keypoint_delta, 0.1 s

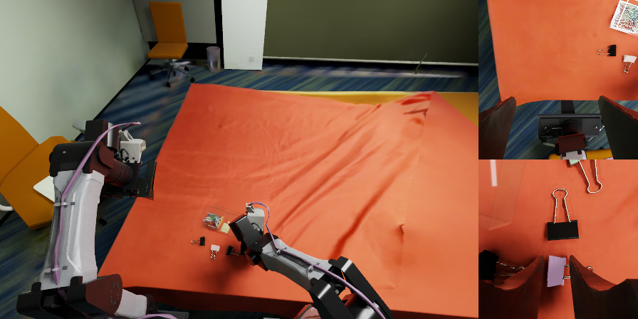R 46 796 329, 1 81 59, 100 3 -5, 26. L -296 524 367, 3 89 46, 100 -1 -5, 87. Camera 823, 0 72 70, 100 -1 0

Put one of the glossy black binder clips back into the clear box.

R498496499493500500502499502 L500500500500500500500500500
